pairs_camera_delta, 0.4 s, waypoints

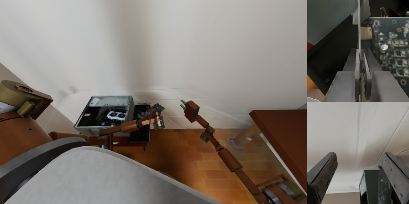R 234 11 840, -45 -58 68, 12 71 69, 44. L -79 142 850, -36 26 90, 71 -55 44, 2. Base. Head 23 49. Camera 919, -4 -67 -74

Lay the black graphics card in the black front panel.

R: position x=+0 y=+0 z=+0 grip=-1 | L: position x=-38 y=+89 z=-9 rotation rx=-1.1 ry=-18.9 rz=-19.7 grip=-2 | base forward=+0 left=+0 turn_left=+0.0
